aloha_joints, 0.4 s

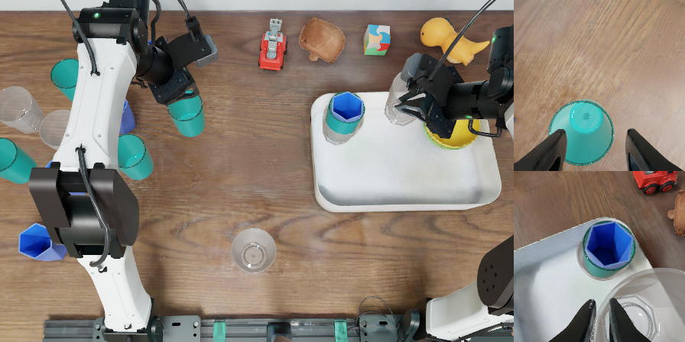R joints -11 101 89 -63 -41 -72, 387 -215 226, 32 60 -73, 90 -43 5, 11. L joints -3 119 115 -73 24 59, 445 170 196, 19 -41 -89, -89 -46 2, 38. Camera 35 51 906, 32 -1 -95, -1 -100 1
[-0.045, 2.082, 2.001, -1.272, 0.419, 1.024, 0.41, -0.188, 1.754, 1.552, -1.107, -0.716, -1.250, 0.12]

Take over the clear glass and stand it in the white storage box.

[0.047, 2.229, 2.114, -1.289, 0.400, 1.085, 0.41, -0.212, 1.801, 1.415, -0.932, -0.712, -1.294, 0.00]
